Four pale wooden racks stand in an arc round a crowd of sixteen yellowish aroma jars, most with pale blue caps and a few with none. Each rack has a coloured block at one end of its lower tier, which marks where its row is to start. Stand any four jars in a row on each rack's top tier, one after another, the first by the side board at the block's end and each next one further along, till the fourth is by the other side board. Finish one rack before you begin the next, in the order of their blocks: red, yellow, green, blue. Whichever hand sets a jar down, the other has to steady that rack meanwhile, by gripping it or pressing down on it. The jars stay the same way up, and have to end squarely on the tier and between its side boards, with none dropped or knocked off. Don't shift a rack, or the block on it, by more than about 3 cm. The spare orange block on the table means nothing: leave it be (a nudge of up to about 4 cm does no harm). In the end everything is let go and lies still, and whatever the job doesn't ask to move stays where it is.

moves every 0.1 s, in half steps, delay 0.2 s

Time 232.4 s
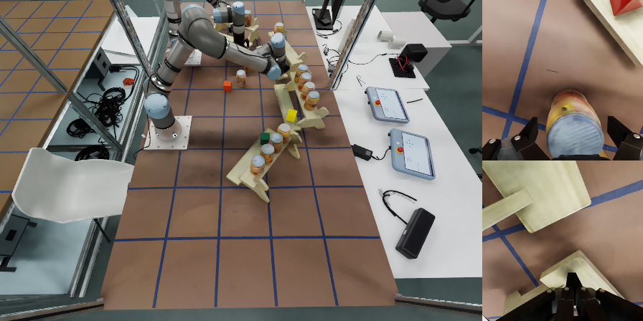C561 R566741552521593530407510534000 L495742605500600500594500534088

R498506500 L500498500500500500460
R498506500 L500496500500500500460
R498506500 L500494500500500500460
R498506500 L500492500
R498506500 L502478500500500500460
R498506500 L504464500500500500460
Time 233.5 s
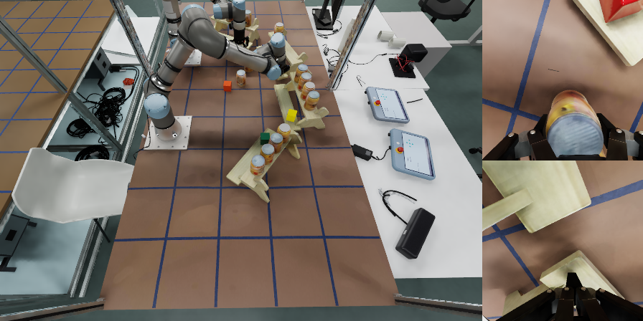C561 R566741552521593530407510534000 L497730605499600500594500534065

R498506500 L592346479
R498506500 L606354476
R498506500 L618362474
R498506498 L620376474
R498506498 L620388474
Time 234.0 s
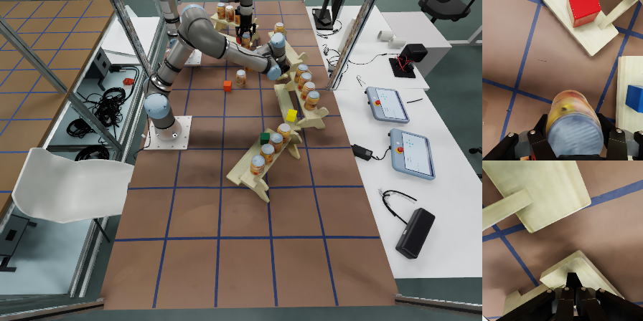C561 R566741552521593530407510534000 L509709602500600500594500534065

R498506500 L592420479
R498506500 L562448485
R498506500 L536472491
R498506500 L518486496
R498506500 L510494498
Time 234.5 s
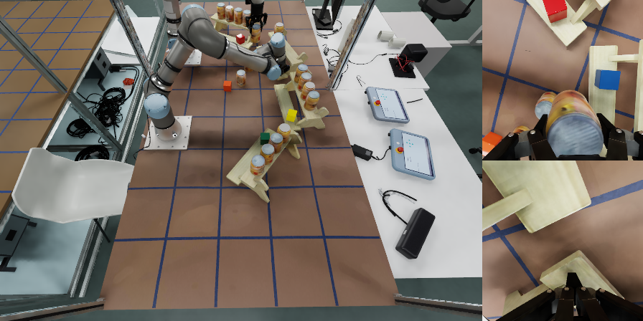C561 R566741552521593530407510534000 L523696599500600500594500534065

R498506500 L506496498
R498506500
R498506498
R498506498
R498506498
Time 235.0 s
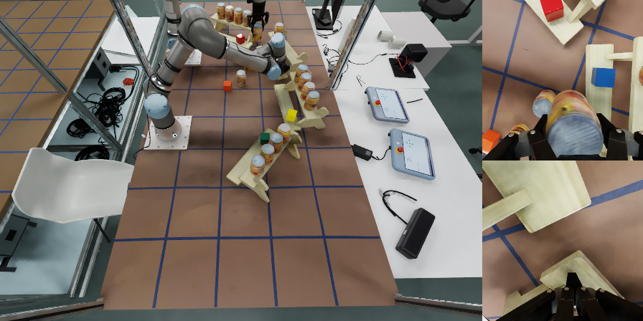C561 R566741552521593530407510534000 L525695599500600500594500534065

R498506500
R498506500 L520502504
R498506500 L574508515
R498506500 L648518530
R498506500 L717538547
R498506500 L757560558
R498506498 L709554549
R498506498 L695566549
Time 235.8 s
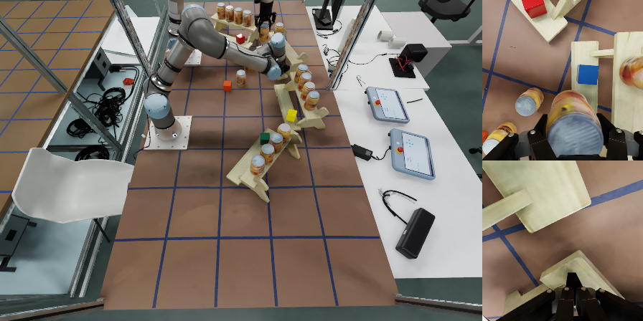C561 R566741552521593530407510534000 L544698602500600500594500534065

R498506500 L651558540
R498506500 L604544530
R498506500 L564530519
R498506500 L534518511
R498506500 L516508506
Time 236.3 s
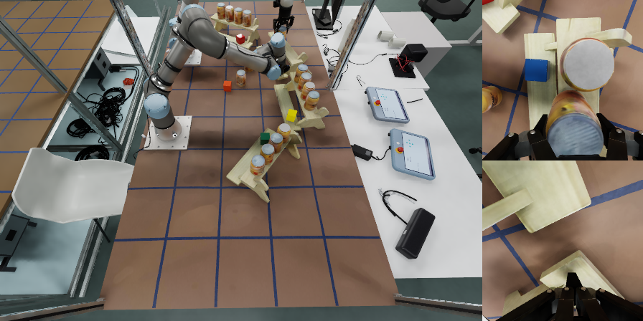C561 R566741552521593530407510534000 L568706608500600500594500534065

R498506500 L508504504
R498506498 L504502504
R498506498
R498506498
R498506500
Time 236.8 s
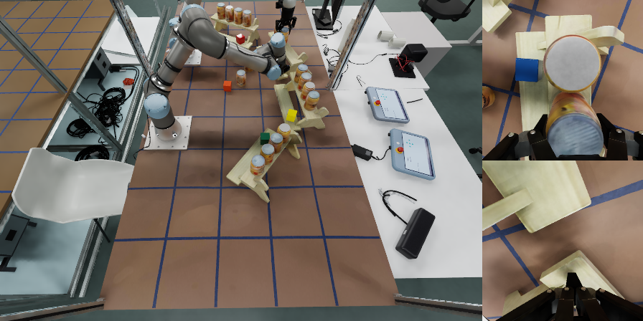C561 R566741552521593530407510534000 L570707609500600500594500534065

R498506500
R498506500
R498506500 L498502500
R498506500
R498506500 L498504500
R498506498 L498506500
R498506498 L500506500
R498506498 L500504500
R498506500 L500504500
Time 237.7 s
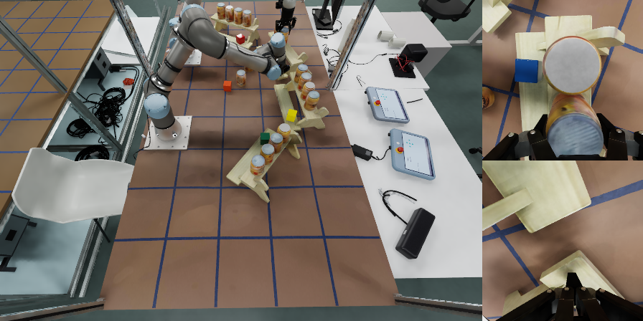C561 R566741552521593530407510534000 L570708609499600500594500534065

R498506500 L500504500
R498506500 L502504500
R498506500 L500500500
R498506500
R498506500
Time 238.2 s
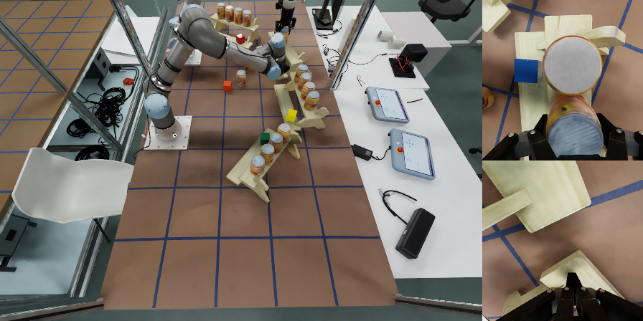C561 R566741552521593530407510534000 L570708609500600500594500534065

R498506498
R498506498 L500498500500500500524
R498506498 L500498500500500500524
R498506500 L498482500500500500524
R498506500 L498466500500500500524
R498506500 L490424502500500500522
R498506500 L482388502500500500505
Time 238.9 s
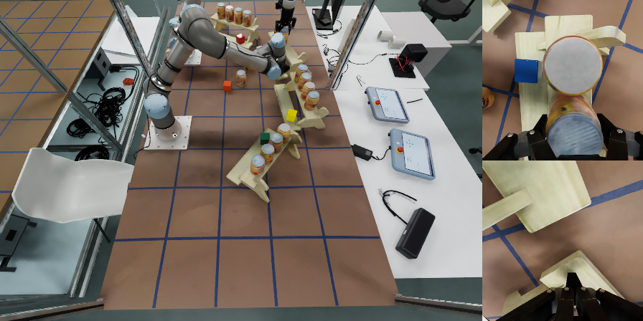C561 R566741552521593530407510534000 L570707609499600500594501534086

R498506500 L462364507
R498506500 L446350507
R498506498 L426350511
R498506498 L408352513
R498506498 L398368514
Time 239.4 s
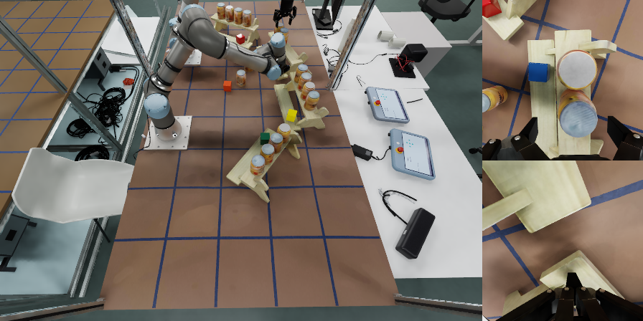C561 R566741552521593530407510534000 L565690610499600500594501534088

R498506500 L392382516
R498506500 L416420511
R498506500 L442448507
R498506500 L468472504
R498506500 L484486502
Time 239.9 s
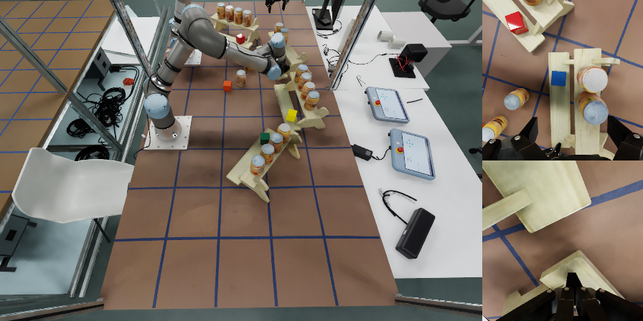C561 R566741552521593530407510534000 L551672612499600500594500534088

R498506500 L492494500
R498506498 L496498500
R498506498
R498506498
R498506500
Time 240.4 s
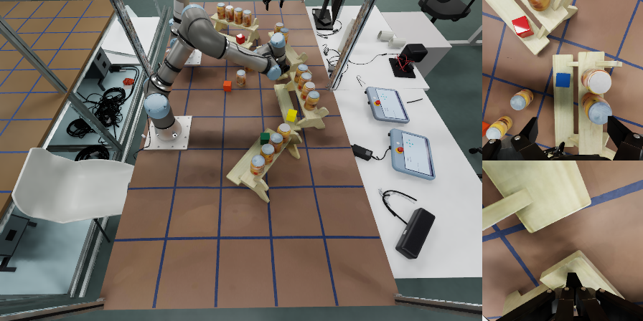C561 R566741552521593530407510534000 L549670612499600500594500534088

R498506500
R498506500
R498506500 L500508496
R498506500 L496534484
R498506498 L485570464
R498506498 L471610442
R498506498 L451650423
R498506500 L429684407
R498506500 L402706395
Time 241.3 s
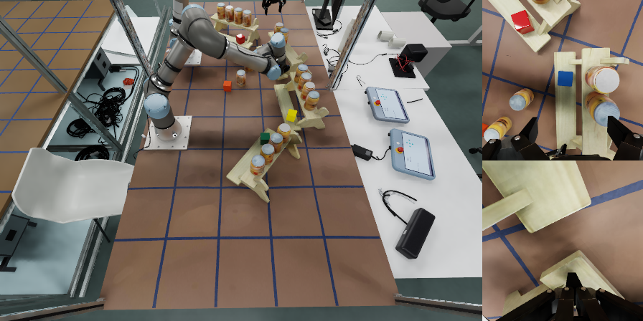C561 R566741552521593530407510534000 L547680608499600500594501534088

R498506500 L417664417
R498506500 L397668416
R498506500 L381666420
R498506500 L365670420
R498506498 L357662424
